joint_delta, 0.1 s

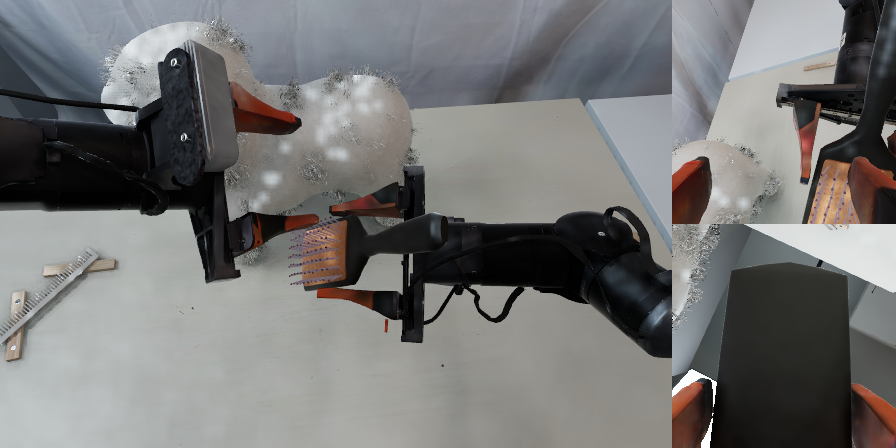R joints 12 72 -42 89 62 46, 238 -53 293, 27 94 -22, -90 17 -40, 68. L joints -19 83 -85 -54 58 87, 261 -10 393, 24 -87 -44, -92 -5 -40, 74. Camera 1 0 701, 55 -11 -83, -14 -99 3

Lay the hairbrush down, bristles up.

R499502508523502503460 L485458591394549621501
